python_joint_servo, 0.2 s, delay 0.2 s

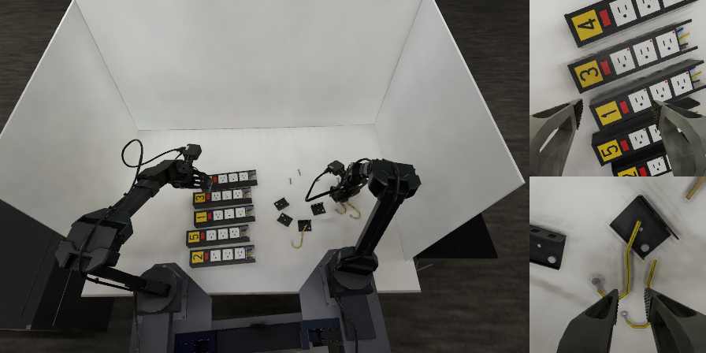R joints -16 16 41 -2 32 -41, 288 -370 54, -1 0 -100, 46 -89 -1, 21. L joints -16 -3 35 -9 45 8, 330 169 184, 18 -16 -97, -34 -93 10, 68. Camera -155 -35 1071, 49 -3 -87, -10 -99 -2
right.servo_j([-0.284, 0.281, 0.717, -0.033, 0.564, -0.716])
right.gripper.move(0.021)
left.servo_j([-0.281, -0.046, 0.603, -0.155, 0.789, 0.135])
left.gripper.move(0.068)

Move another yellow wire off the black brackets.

right.servo_j([-0.274, 0.297, 0.711, -0.029, 0.557, -0.716])
right.gripper.move(0.022)
